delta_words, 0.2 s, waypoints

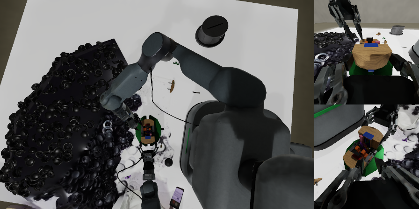R -108 975 -35, 42 77 -49, -76 0 -65, 33. L -58 989 -100, -5 26 96, 100 0 5, 84. Camera 1187, 0 99 12, 100 0 0

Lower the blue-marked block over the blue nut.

R right 0 close 1 L down 4 tipaway 0 close 40
